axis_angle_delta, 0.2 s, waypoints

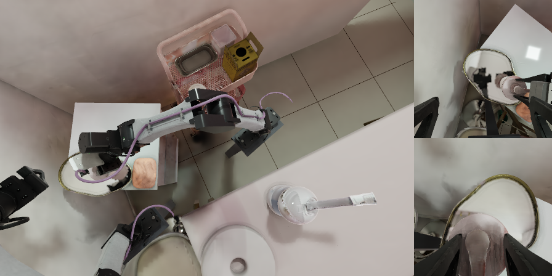R 254 246 241, 11 76 -64, 99 -15 -1, 42. L 272 349 422, 45 -3 -89, -3 -100 1, 89. Camera 2 -3 969, 12 -14 -98, -65 -76 3

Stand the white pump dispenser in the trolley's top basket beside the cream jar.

right position: -0.2 0.5 0.0; rotation: 0.41 -0.37 0.83 1.1; gripper: 3.5
left position: 0.0 0.0 0.0; gripper: 9.0
